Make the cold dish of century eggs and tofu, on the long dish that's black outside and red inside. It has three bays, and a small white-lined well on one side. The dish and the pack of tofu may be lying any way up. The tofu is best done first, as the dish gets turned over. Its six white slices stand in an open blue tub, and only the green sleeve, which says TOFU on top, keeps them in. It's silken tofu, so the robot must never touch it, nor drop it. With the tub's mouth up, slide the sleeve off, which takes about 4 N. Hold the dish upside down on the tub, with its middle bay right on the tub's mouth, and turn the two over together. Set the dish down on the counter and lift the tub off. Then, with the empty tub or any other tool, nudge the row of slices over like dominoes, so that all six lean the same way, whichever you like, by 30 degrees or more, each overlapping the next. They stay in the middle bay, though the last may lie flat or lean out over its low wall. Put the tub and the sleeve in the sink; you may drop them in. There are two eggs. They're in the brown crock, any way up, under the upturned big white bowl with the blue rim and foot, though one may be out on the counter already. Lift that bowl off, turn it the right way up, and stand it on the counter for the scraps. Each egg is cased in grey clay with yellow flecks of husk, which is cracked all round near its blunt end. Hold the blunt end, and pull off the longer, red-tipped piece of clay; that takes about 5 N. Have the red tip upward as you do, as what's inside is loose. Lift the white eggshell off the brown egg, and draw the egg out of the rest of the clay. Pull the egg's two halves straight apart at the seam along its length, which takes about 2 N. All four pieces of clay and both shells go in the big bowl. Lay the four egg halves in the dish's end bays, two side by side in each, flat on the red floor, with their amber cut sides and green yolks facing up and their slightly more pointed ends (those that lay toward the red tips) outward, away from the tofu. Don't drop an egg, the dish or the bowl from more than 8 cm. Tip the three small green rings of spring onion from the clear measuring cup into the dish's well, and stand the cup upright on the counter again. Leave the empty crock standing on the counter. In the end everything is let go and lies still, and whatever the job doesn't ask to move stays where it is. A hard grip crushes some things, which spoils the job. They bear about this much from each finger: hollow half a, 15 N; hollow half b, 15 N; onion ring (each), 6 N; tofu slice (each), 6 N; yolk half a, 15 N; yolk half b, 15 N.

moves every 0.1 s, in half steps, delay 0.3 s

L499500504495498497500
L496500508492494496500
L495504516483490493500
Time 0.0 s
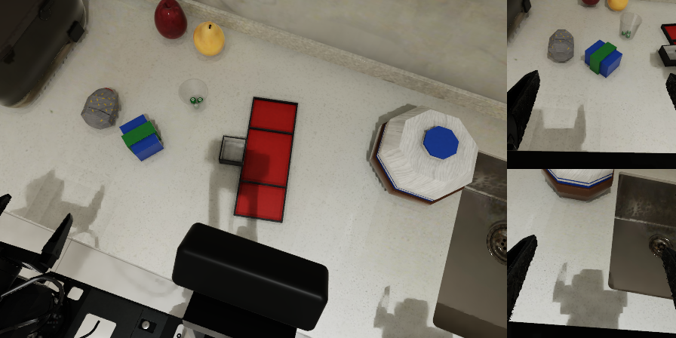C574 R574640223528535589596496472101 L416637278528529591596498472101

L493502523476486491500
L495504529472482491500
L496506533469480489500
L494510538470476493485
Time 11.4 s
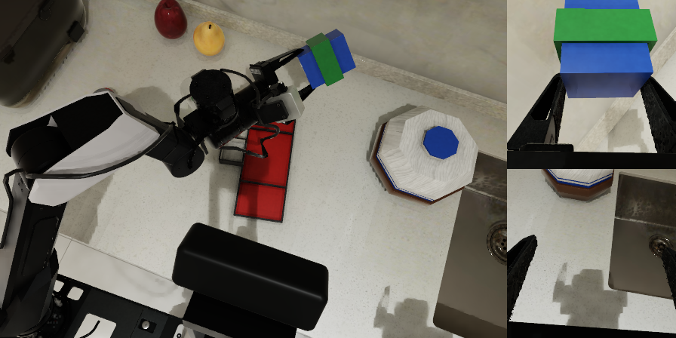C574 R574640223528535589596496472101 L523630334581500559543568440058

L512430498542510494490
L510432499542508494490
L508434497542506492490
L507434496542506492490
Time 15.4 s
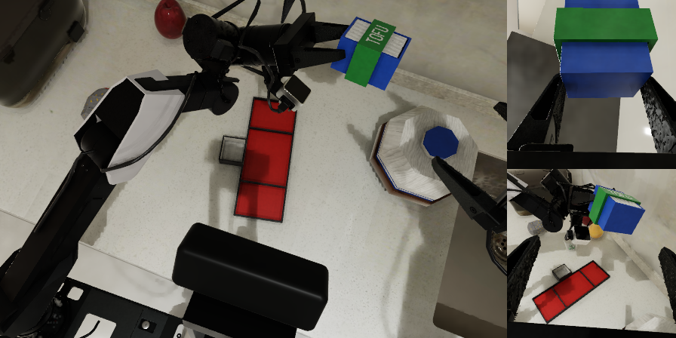C574 R553587288435509576576506564096 L530599323584455471546535582058

R490536565503476503500 L494484500525496487490
R491542556499480504500 L496484499518496490490
R492538545501482502500 L495482497513498494490
R493534536501484502500 L497480497511498494490
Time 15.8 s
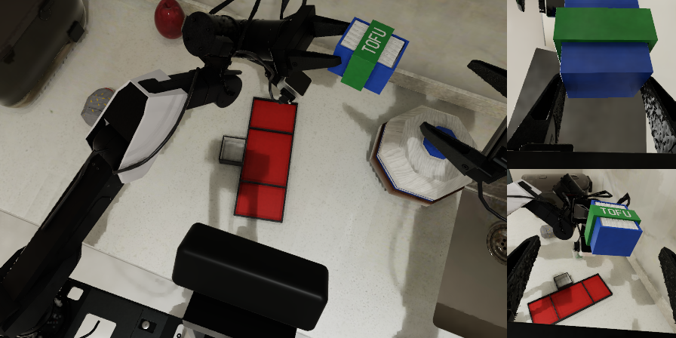C574 R551589300422505563563503577096 L530600322582457463547516587058

R495528529501488502500 L495476497510498492490
R495524523501490502500 L495478497508498493490
R495516516501492502500 L495480497504498494490
R494514515501494502500 L497478497503498495490
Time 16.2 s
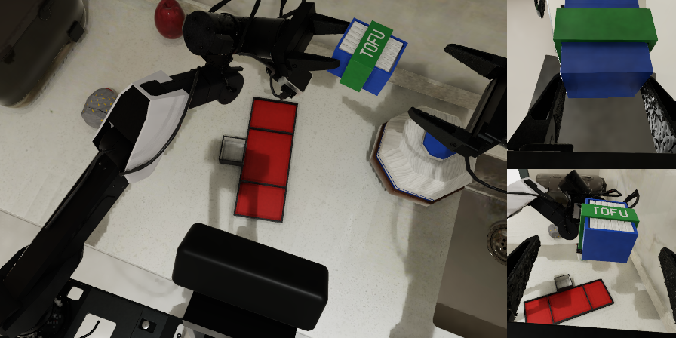C574 R550594307416503554554503584096 L530601322582458460547508588058

R494512515502494499500 L497478497503498495490
R494514515502492499500 L497478497504498494490
R496514514501492502500 L496480499503498495490
R497514509 L497484499
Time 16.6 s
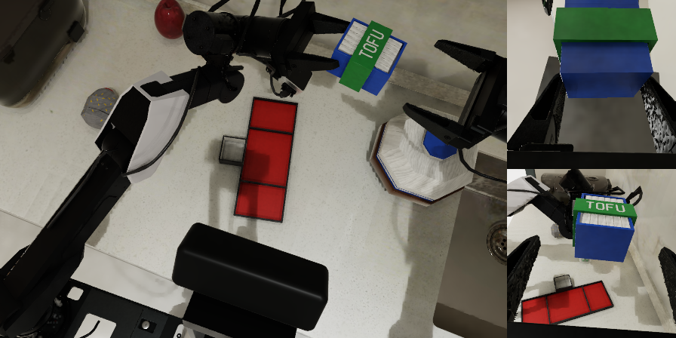C574 R549597310413502550550502587096 L529601323581458459547506588058

R498510507 L497492499
R497504503
hold
hold
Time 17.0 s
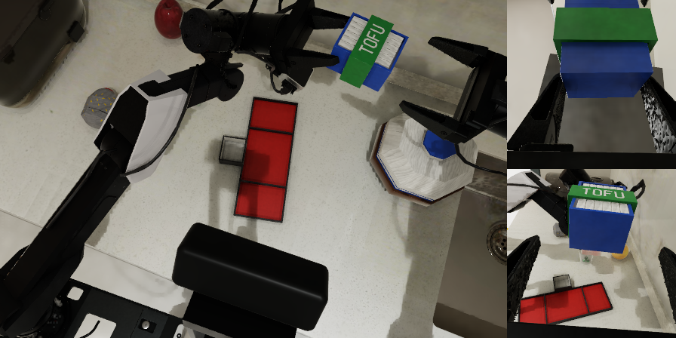C574 R549599312412501547547501588096 L529598323581457460546504589058

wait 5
R494500502
R489500506
R477500512
R468500517500502500500
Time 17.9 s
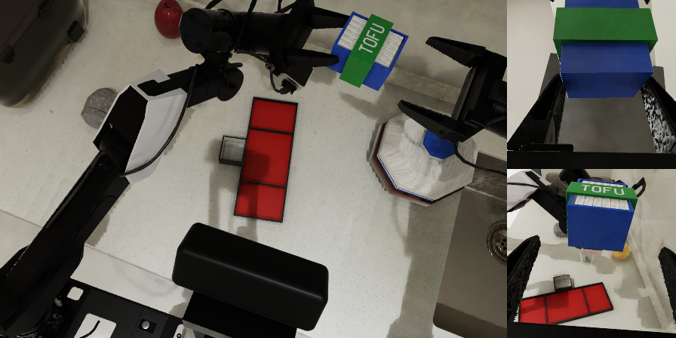C574 R548599312411501546546502589096 L529598323581457460546503589058

R458502518
R454502520500502500500
R454502522
R454502520500502500500
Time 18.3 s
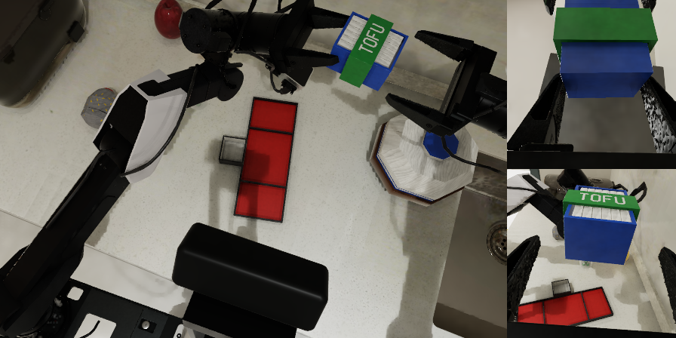C574 R544598315412500547547501588096 L529598323581457460546503589058

R461502517
R468502513
R482502510
R491504505
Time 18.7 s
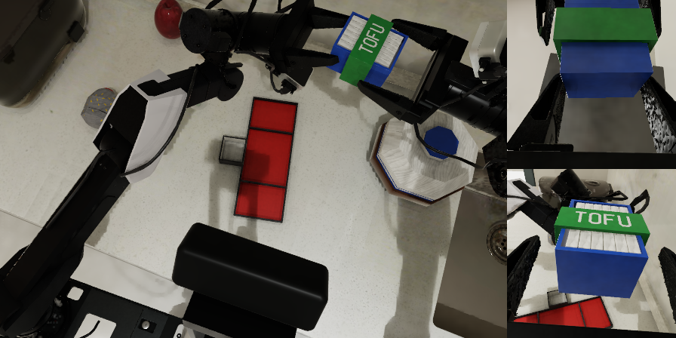C574 R536598319413500549549501587096 L529598323581457460546503589058

R497504503499502498460
R499502503499502498460
R500500500500500500473
R500500500500500500487
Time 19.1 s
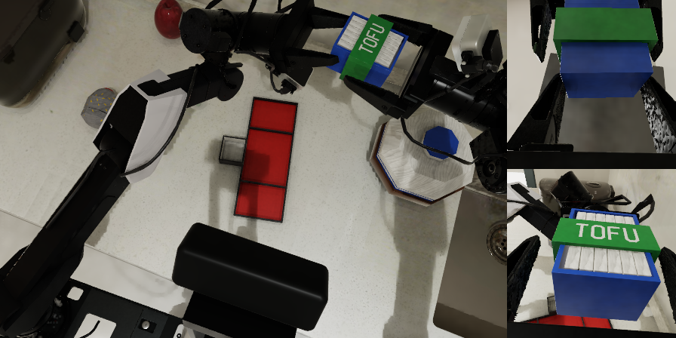C574 R532598320412500548548501588089 L529598323581457460546503589058

R500502500500502500487
R502502499500500500487
hold
hold
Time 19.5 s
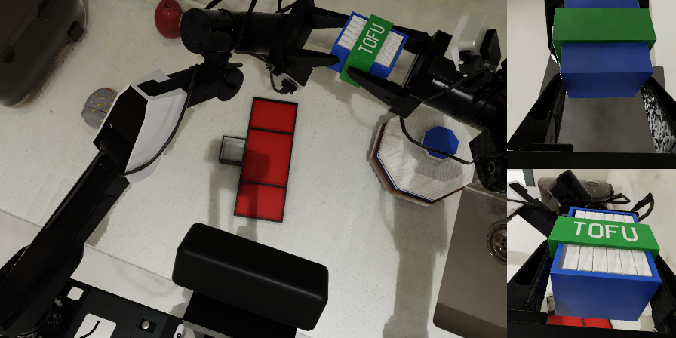C574 R532598320413501549549501587069 L529598323581457460546503589058

hold
R504500499
R509500495
R514500491
R525502487
R535500484
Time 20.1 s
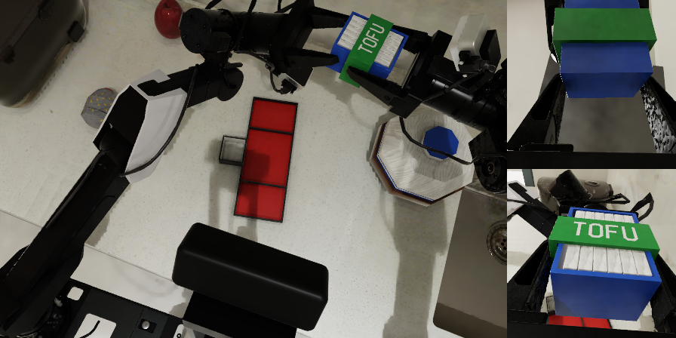C574 R532598320413500549549501587069 L529598323581457460546503589058

R544498481 L499498504
R546498480 L499498503
R535498484
R529500486
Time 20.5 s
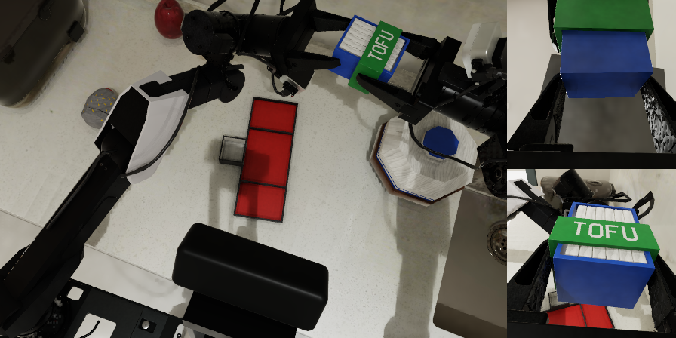C574 R536599318412500548548501588069 L529598322581457459547504588058

R525500487
R526500489
R522500491
R518500492
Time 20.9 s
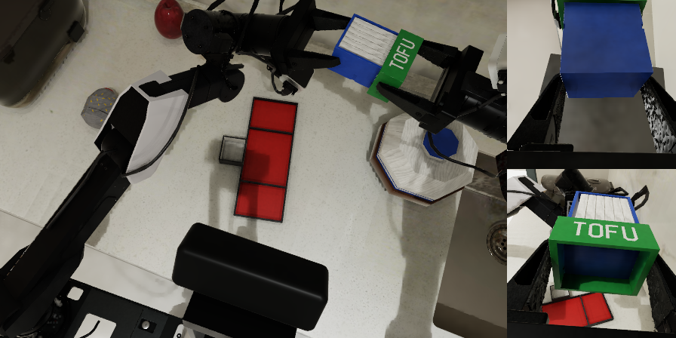C574 R542599315412500548548501588069 L529598322581457460546504589058

R513500494
R513498494
R515496493 L502504499
R515496493
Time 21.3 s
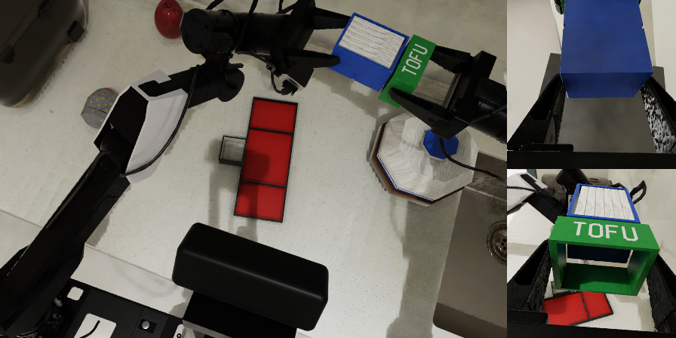C574 R545599313413501548548501587069 L529598322581457460546503589058

R509498495
R505498496
R503496497
R504496499
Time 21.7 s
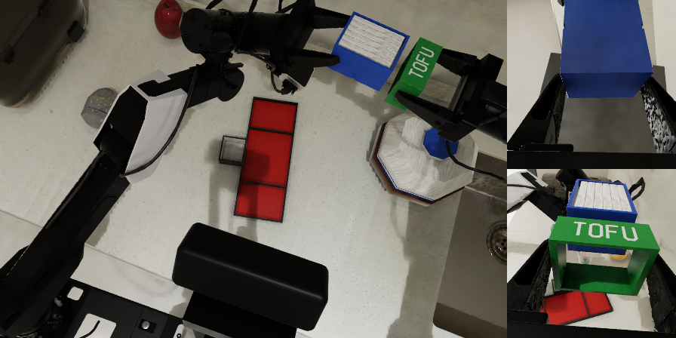C574 R547599312413501548548502587069 L529598322581457460546503589058

R502496499
hold
hold
hold
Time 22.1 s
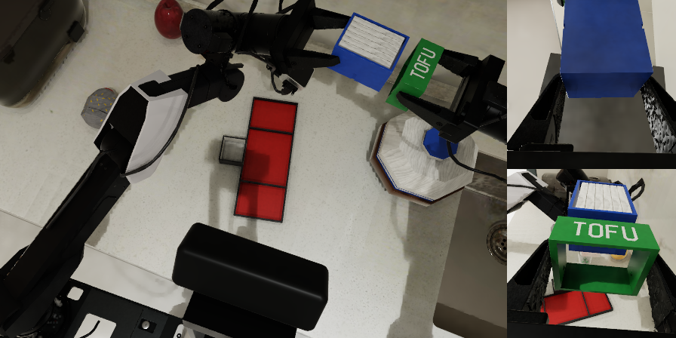C574 R547599312413501549549501587069 L529598322581457460546503589058

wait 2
R511512494499504498490
R523524488497506499490
R537540479497508497490
R547550476497510497490
R547550476496512495490
R549550475496512495490
R550550473497510497490
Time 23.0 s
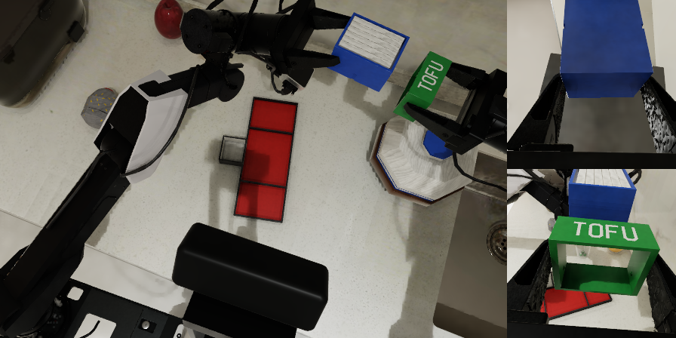C574 R552604309415502552552502585069 L529598322581457460546503589058

R552554472496512495490
R537540484495510497490
R534540482495508497490
R541546478497508497490
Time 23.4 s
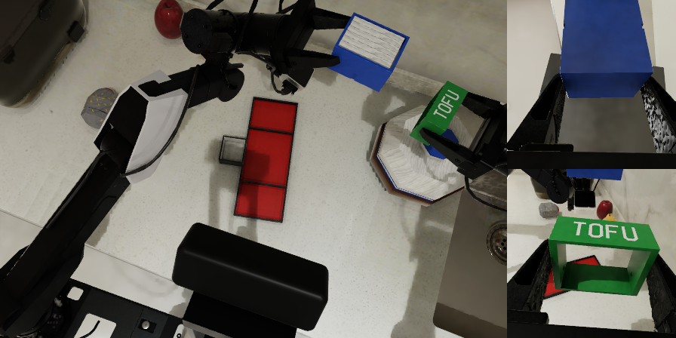C574 R561613304419506558558501581069 L529598322581457460546503589058

R551558475495512497490
R537544484495508497490
R537548484495508497490 L503502497
R544552479495510497490 L506502494500502500490
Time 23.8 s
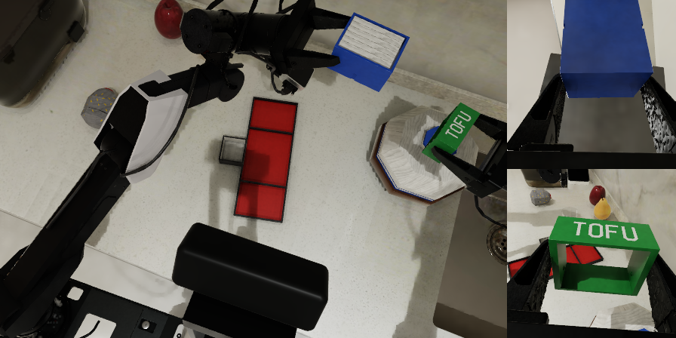C574 R569620300423509563563501578069 L529598322581457460546503589058

R552562474495512497490 L509504491
R538548481496508499490 L508504493
R538548481493508498490 L515506482501504502490
R543554477495510497490 L523508475
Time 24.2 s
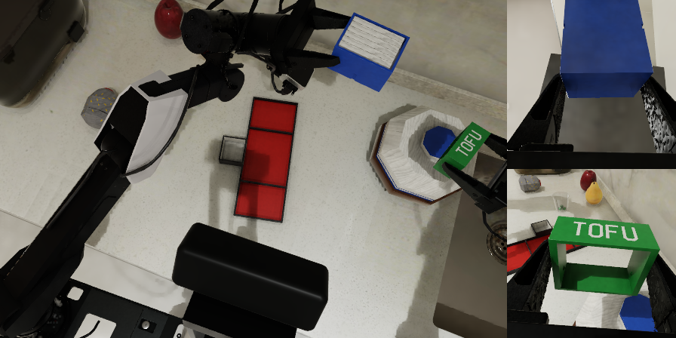C574 R576628296427511567568500574069 L529598322581457460546503589058

R551560475493512498490 L528510470499506503490
R536548482494508500490 L520504477496506501490
R538548481494510500490 L520504477498504501490
R543552477495510497490 L525508473501504502490
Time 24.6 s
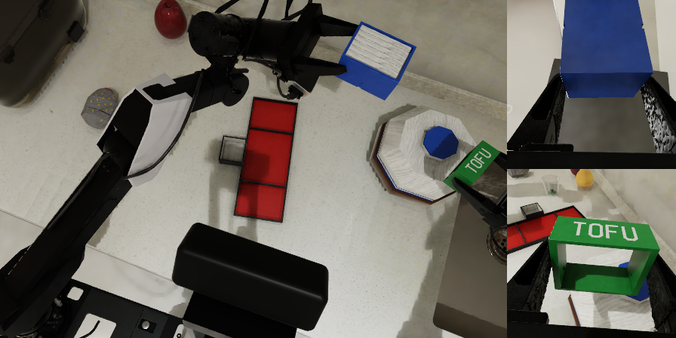C574 R584636292431514571572499570069 L532600319580458458547502588058

R552560472495512497490 L531508466499506503490
R535548480494508502490 L521504474
R535550480494508500490 L521508476498504501490
R543556477495510497490 L527512474499504503490
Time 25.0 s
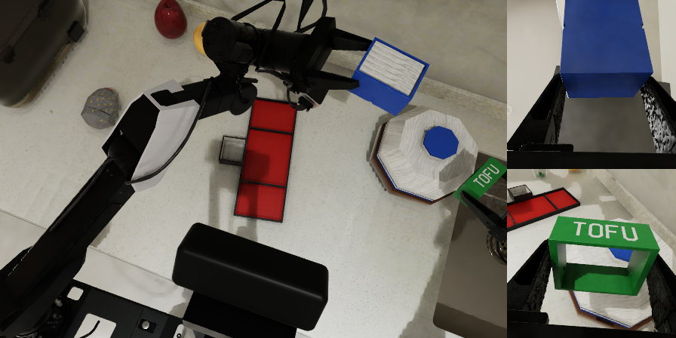C574 R592644288436518575576499565069 L537602315580459456550504587058

R552560472493512498490 L533512466497506503490
R537548479494508500490 L523506473498506501490
R535546480494508502490 L516502480
R543550477497510499490 L515504482500502500490
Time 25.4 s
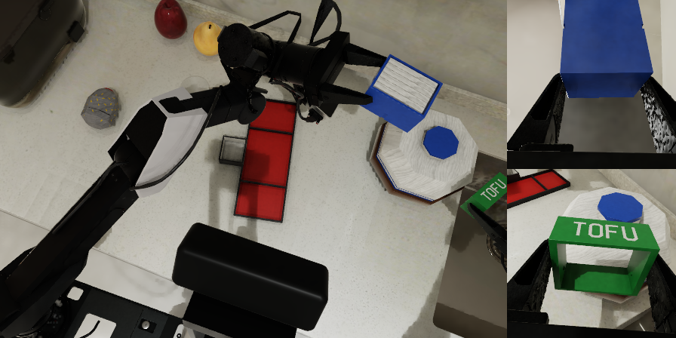C574 R600652284441521578580498560069 L541604310579460454552506585058

R552558472497512497490 L518506479499504503490
R537550479494508500490 L515504482
R535548480494508500490 L509502489
R543548477497510499490 L504500494
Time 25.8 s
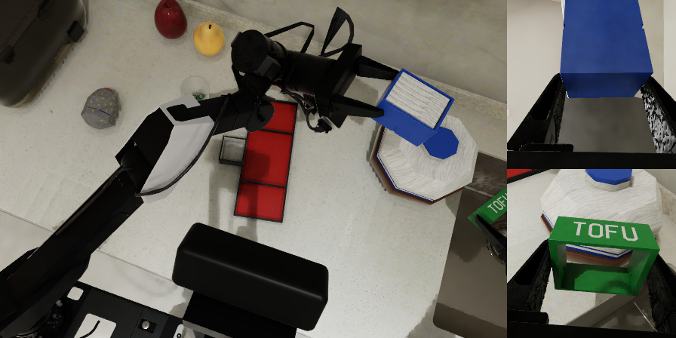C574 R607660280446523581583498556069 L545605306578461452554507584058

R552556472497512497490 L504498494
R537550477496508499490 L503498497
R535548480494510502490 L503498495
R543552477495510497490
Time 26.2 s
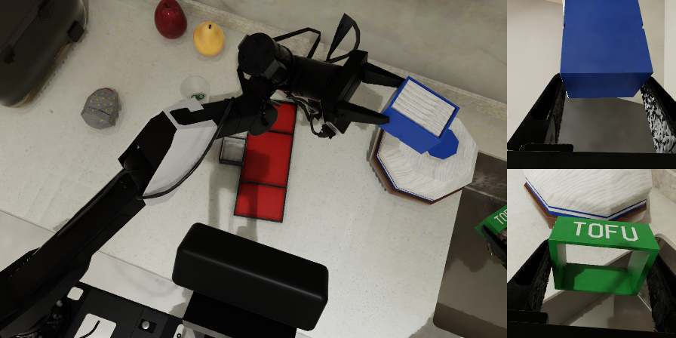C574 R615669276452526584586497551069 L546606305578461451555508583058

R544552475497510497490
R537548477496510501490
R528538484497506499490
R514524491498504501521
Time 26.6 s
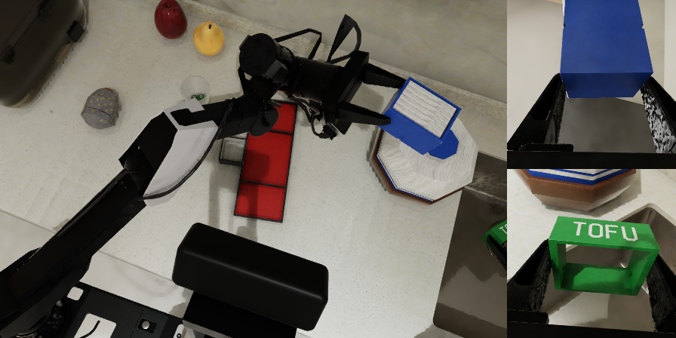C574 R622677272457528586589496546069 L547606304578461451555508583058

R505512496499502503521
R491492511501496502514
R482478523501494502500
R470460537503492503500
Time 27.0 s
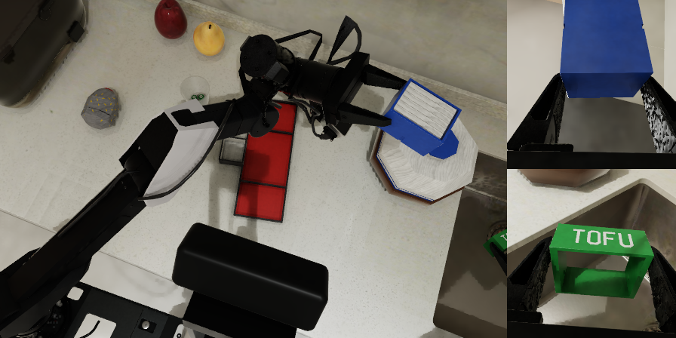C574 R627682270460529587590497542080 L547606304578461451555508583058

R463444546505488503500
R458442546506486500500
R456442544505488503500
R453440543505488503500
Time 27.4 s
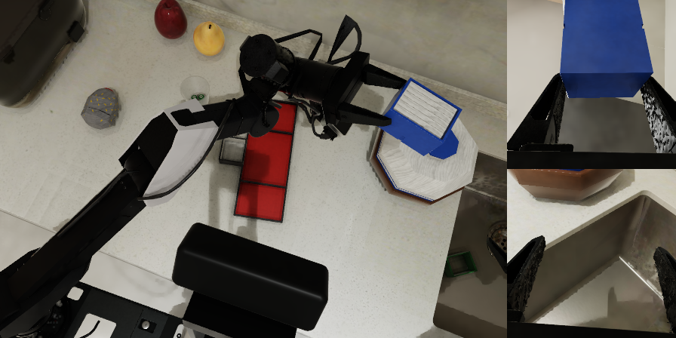C574 R624677273457528586589499545088 L547606304578461451555507583058

R450440540507486502500
R465458527504490501500
R464458525504490501494
R458450527503490503494
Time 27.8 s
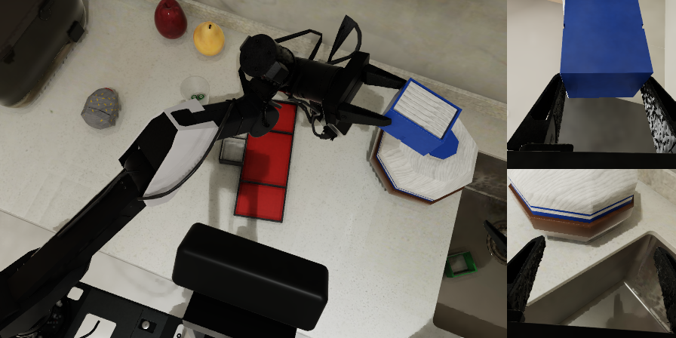C574 R617667281451525583586501551088 L547606304578461451555507583058

R449440532505488503500
R461456522504490501500
R460456520504490501500
R454450520504490505500
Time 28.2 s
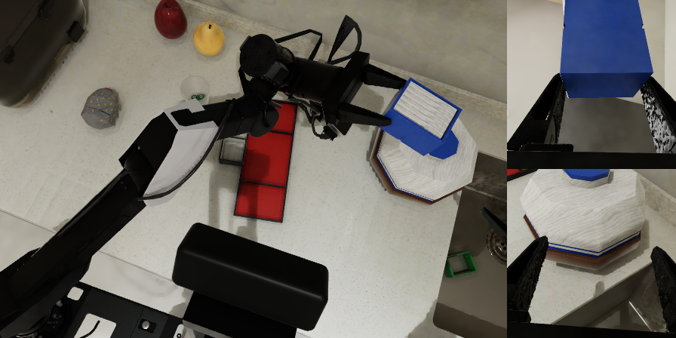C574 R610658286446522581583502555083 L547606304578461451555507583058

R444440523506488504500
R459458516506490500500
R458458512504490501500
R453450511503488503500
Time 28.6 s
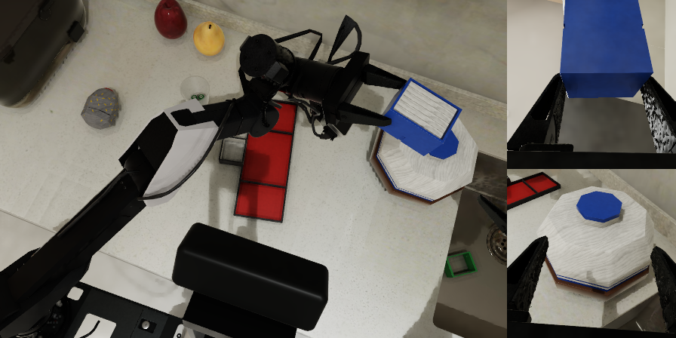C574 R603649290441519578580503560083 L547606304578461451555507583058

R443440513506486504500
R459454510505490503500
R458456506506490500500
R451450504504490505500
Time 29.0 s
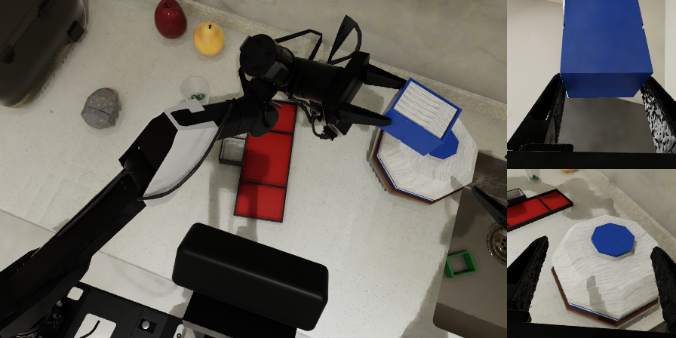C574 R595641292435516575576504565083 L547606304578461451555507583058

R441440505504488505500
R456456502504490501500
R457456497505490503500
R451448497506488504500
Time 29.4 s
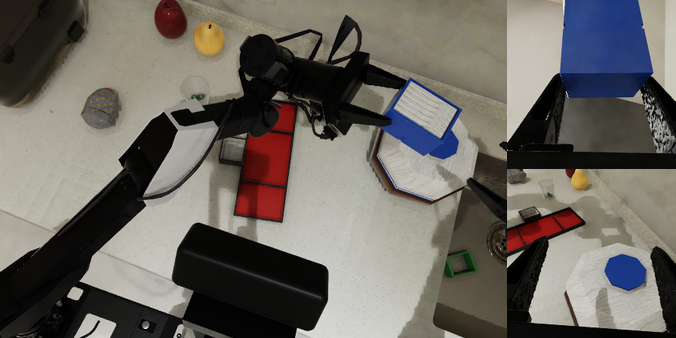C574 R588632293431512571572504569083 L547606304578461451555507583058

R442442496508486504500
R456458496504490501500
R461462492504492501500
R463460491501492504500
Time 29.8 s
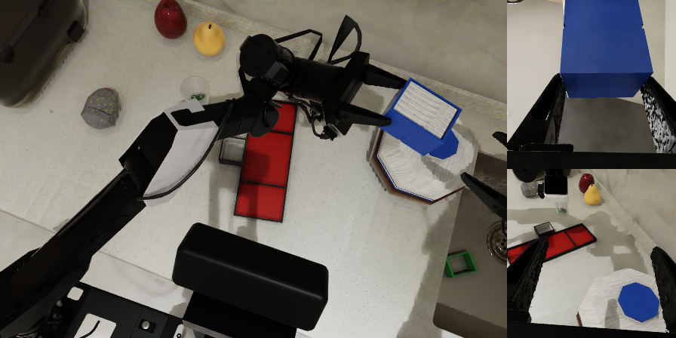C574 R580623293426509567567505574083 L547606304578461451555507583058

R463460491505490503500
R468468492503492503500
R473478494504494501500
R480486496
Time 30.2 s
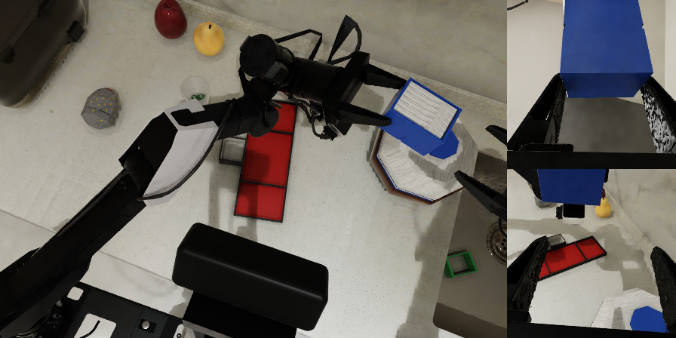C574 R573615292423506563564505577083 L547606304578461451555507583058

R482488496501496502500
R484488497
R484488497501496502500
R486488496
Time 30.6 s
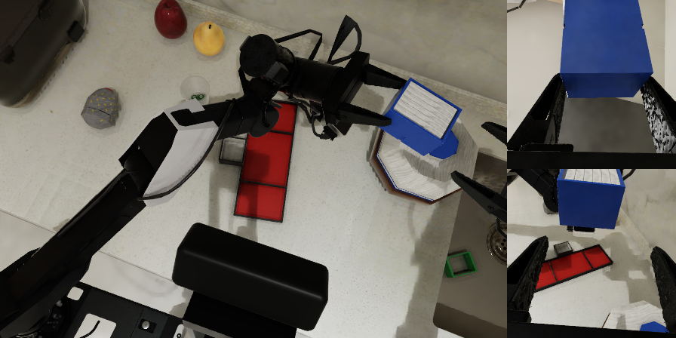C574 R569611291421505561561504579083 L547606304578461451555507583058

R486488496501496502500
R486490496
R491496499
R494498500
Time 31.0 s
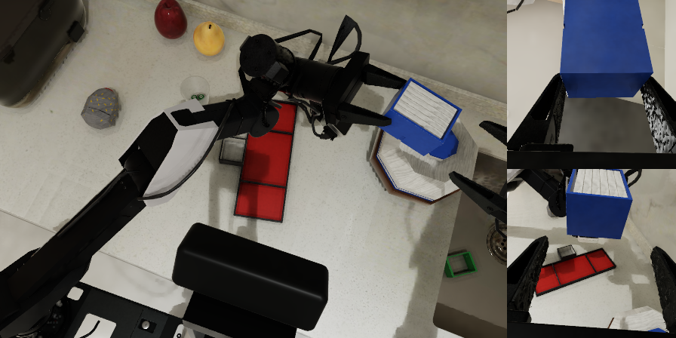C574 R567609290420504560560505580083 L547606304578461451555507583058

R496500499
R496500499
R496500501
R496502501
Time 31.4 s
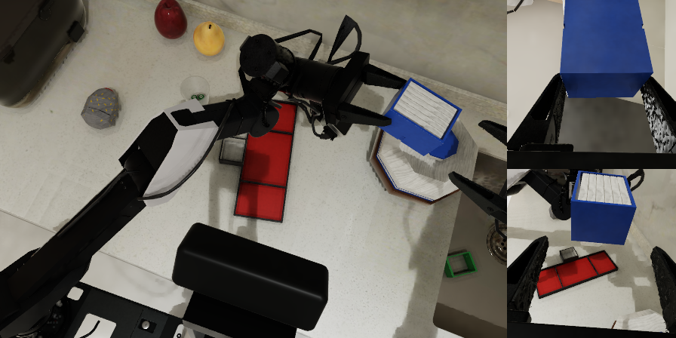C574 R566608290419504559559505581083 L547606304578461451555507583058

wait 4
R495502504
R490502508
R478500516
R469494521
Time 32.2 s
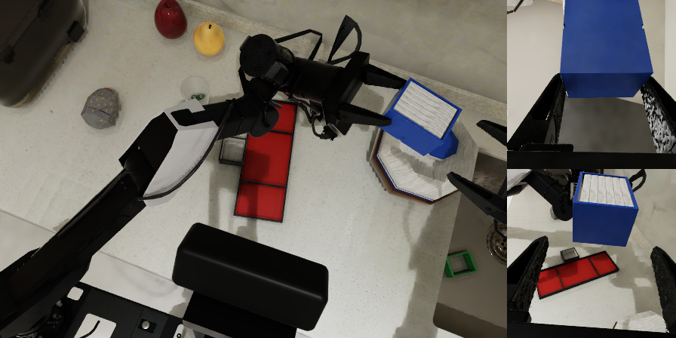C574 R566608290419503559559505581083 L547606304578461451555507583058

R477492512
R478492509503496501500
R479496513
R478498516
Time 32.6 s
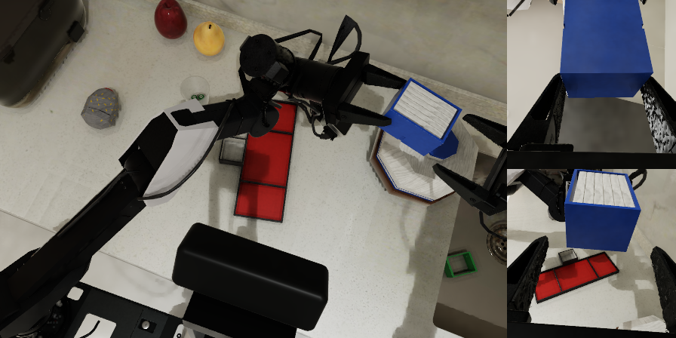C574 R563610293420504559559506580083 L547606304578461451555507583058

R483500512499500503500
R487498511
R489500510
R487502511
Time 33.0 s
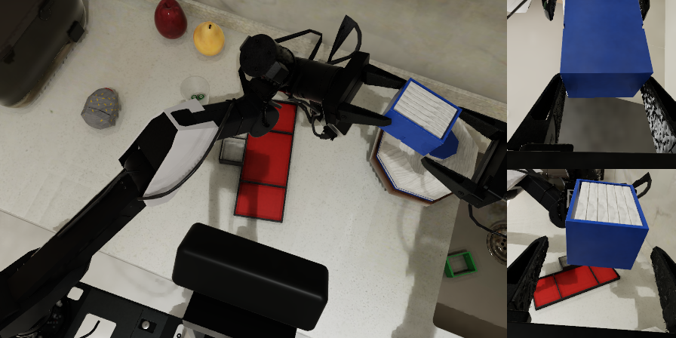C574 R558608295419503558558505581083 L547606304578461451555507583058

R487502511
R490502508
R494500506
R497500505501498502461
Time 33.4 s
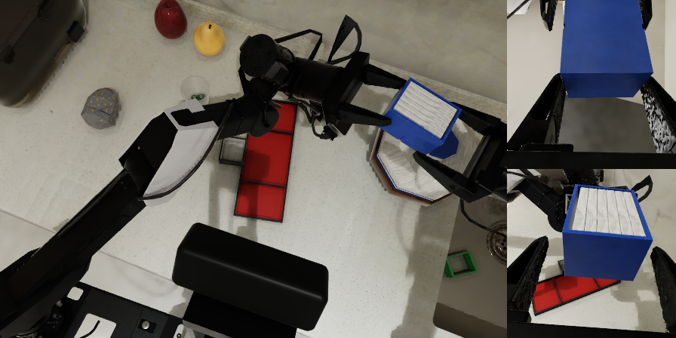C574 R556608297419502558559506581083 L547606304578461451555507583058

R499500503501498502461
R501502502500500500475
R500502500500500500487
R500502500500500500487
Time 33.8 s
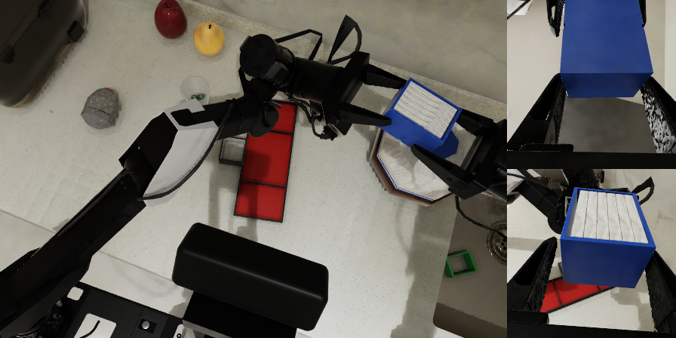C574 R555608298419502558558506581063 L547606304578461451555507583058

R500502500500500500487
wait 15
L501500502500500500529
L501500502500500500529
L499504498500502500520
R499494498 L499510498
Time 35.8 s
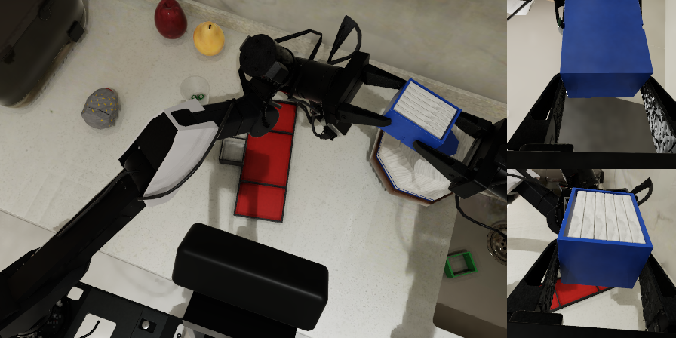C574 R555609298419502558558506581058 L547606304578461452555507583062

R499492498 L499508498
R499492498 L500508500
R499492498 L500506500
R499494498 L500504500
